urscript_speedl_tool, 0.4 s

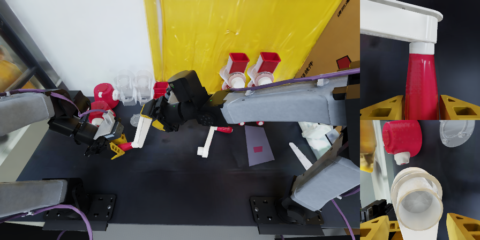R -97 409 322, -82 53 22, 54 84 -4, 47. L -181 453 239, 74 66 -7, -3 -8 -100, 26. Camera 553, 0 79 61, 100 0 0

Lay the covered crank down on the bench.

speedl(in_tool([-0.008, -0.002, 0.002, 0.01, -0.01, 0.00]), a=5) # right
rq_move(74) # right
speedl(in_tool([0.002, 0.001, 0.000, 0.01, 0.00, 0.00]), a=5) # left
rq_move(255) # left
